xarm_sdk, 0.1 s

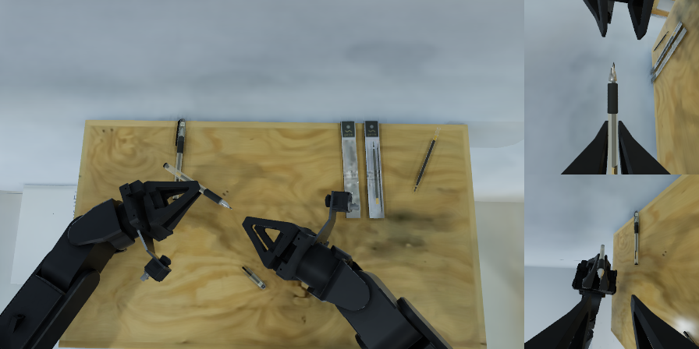R 399 -57 134, 53 79 -32, 2 -38 -92, 39. L 454 41 115, 44 -89 13, -15 -21 -97, 10. Camera 312 -73 826, 23 2 -97, 3 -100 -1
right.set_servo_cartesian([399.1, -56.7, 133.7, -108.9, -12.4, -29.4])
right.set_gripper_position(333)
left.set_servo_cartesian([454.4, 40.9, 115.2, -82.4, -13.1, -155.4])
left.set_gripper_position(83)

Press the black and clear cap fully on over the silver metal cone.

right.set_servo_cartesian([377.3, -56.3, 118.3, -115.7, -24.3, -20.2])
right.set_gripper_position(344)
left.set_servo_cartesian([454.3, 40.9, 115.3, -82.4, -13.1, -155.4])
left.set_gripper_position(0)
